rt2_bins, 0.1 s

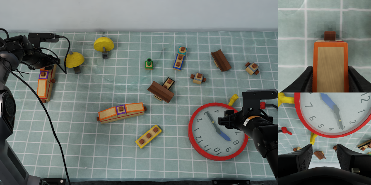R 234 -296 138, 52 -2 -85, -2 100 -4, 47. L 451 350 54, 27 -1 -96, -4 -100 0, 31. Camera -7 -3 852, 40 0 -92, 1 -100 0

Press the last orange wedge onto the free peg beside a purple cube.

0 128 128 128 127 128 128 132 124 127 119 127 135 128 255
